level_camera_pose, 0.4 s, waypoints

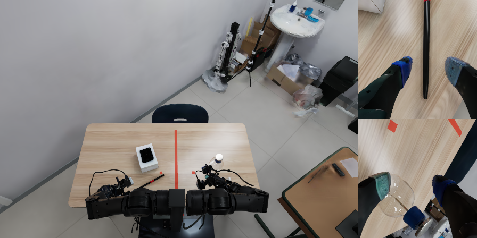R 192 1233 445, -32 71 63, -40 -70 58, 50. L -244 1302 364, 56 76 33, 50 0 -87, 42. Camera 1374, 2 83 56, 100 -3 0
R548808361468571563460430558050 L439826341556576533550500413042

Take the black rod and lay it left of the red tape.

R548808361468571563460430558049 L438823340556577532550500413042
